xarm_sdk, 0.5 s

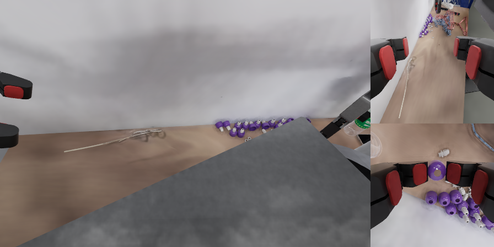R 227 -811 51, -1 1 -100, -10 99 1, 8. L 470 193 496, -14 -79 -60, -99 17 1, 106. Base. Head -25 55. Camera 126 -28 778, 50 -22 -84, -42 -91 -1
right.set_servo_cartesian([227.2, -811.2, 50.9, 179.6, -0.4, -174.0])
right.set_gripper_position(66)
left.set_servo_cartesian([469.9, 193.4, 496.0, 179.5, -53.2, -99.5])
left.set_gripper_position(850)
base.move(0.0, 0.0, 0.0)
head.move(-24.9, 54.9)

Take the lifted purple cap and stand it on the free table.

right.set_servo_cartesian([229.0, -805.1, 58.6, 179.4, -0.6, -174.6])
right.set_gripper_position(0)
left.set_servo_cartesian([469.9, 193.4, 495.9, 179.6, -53.2, -99.6])
head.move(-24.9, 54.8)
